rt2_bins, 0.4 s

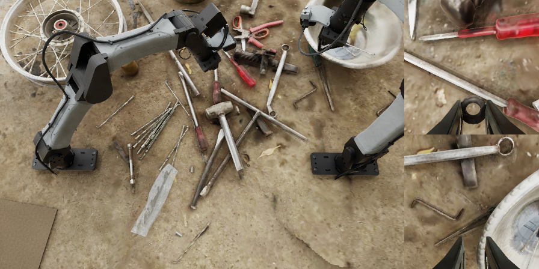R 331 -352 152, 3 3 -100, 91 -41 2, 22. L 333 -30 49, 19 -35 -92, -87 -49 1, 25. Camera -141 -11 767, 29 2 -96, 2 -100 -1

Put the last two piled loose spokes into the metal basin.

0 104 167 126 133 125 162 199 135 172 144 135 136 161 201
